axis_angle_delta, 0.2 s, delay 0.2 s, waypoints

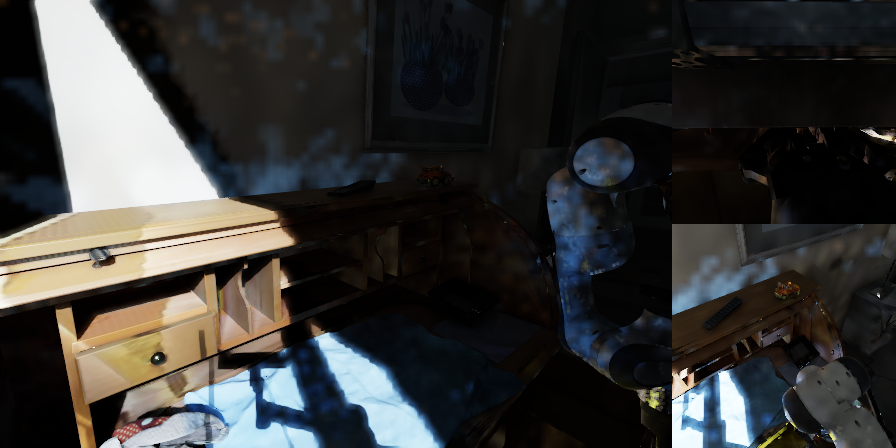R 150 -148 88, -12 0 -99, 0 100 0, 33. Camera 170 671 722, 75 -63 -22, -65 -76 -1

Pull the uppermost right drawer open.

rotation: -0.11 -0.99 -0.09 1.1; gripper: 4.6
